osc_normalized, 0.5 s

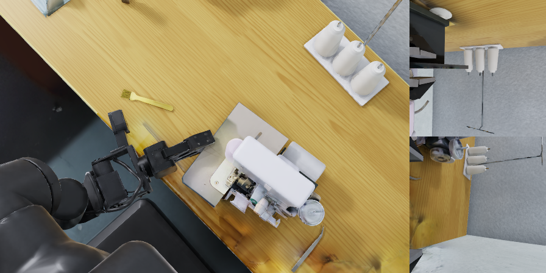R 252 -226 169, 95 15 -28, 16 -99 2, 107. L 302 168 105, 95 -31 0, -1 -1 100, 27. Camera 165 18 1053, 15 16 -98, 74 -67 0

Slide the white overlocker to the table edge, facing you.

[0.000, 0.000, 0.000, 0.000, 0.000, 0.000, -1.00, 0.024, -0.023, -0.016, -0.020, 0.006, 0.031, 1.00]
